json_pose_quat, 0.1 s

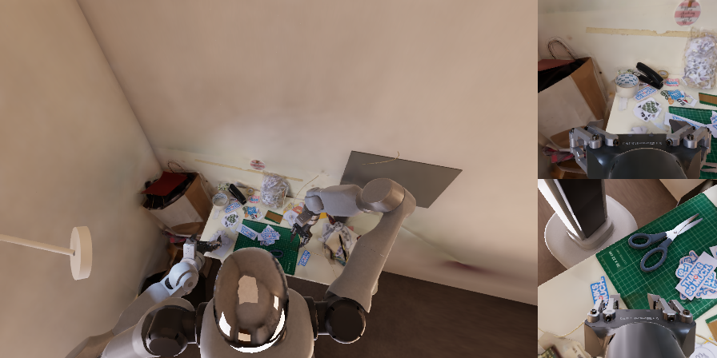R 379 -170 65, -23 25 -94, 75 66 0, 44. L 412 212 150, 80 -14 -58, -16 -99 2, 102. Camera -126 -27 1333, 57 -2 -82, -5 -100 0
{"right": {"position": [0.379, -0.170, 0.065], "rotation": [0.157, -0.404, -0.898, -0.071], "gripper": 0.044}, "left": {"position": [0.412, 0.212, 0.150], "rotation": [0.044, 0.887, -0.069, 0.454], "gripper": 0.102}}

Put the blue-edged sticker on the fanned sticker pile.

{"right": {"position": [0.366, -0.193, 0.064], "rotation": [0.164, -0.352, -0.919, -0.064]}}
